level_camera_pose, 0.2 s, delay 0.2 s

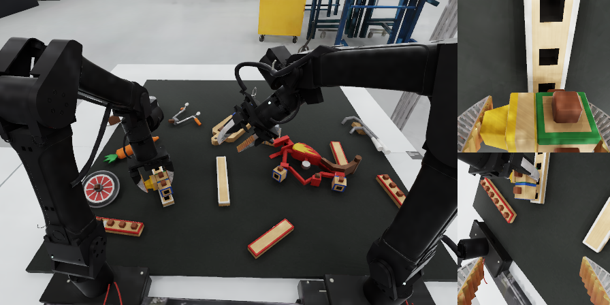R 8 361 452, -72 69 -5, 62 67 41, 70. L -208 515 469, 15 97 -18, 91 -6 41, 63. Camera 566, -1 66 76, 100 1 0
R502590363428569495562567541070 L448629367515597482591494541063

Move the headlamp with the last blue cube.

L448629367514597482591495541021
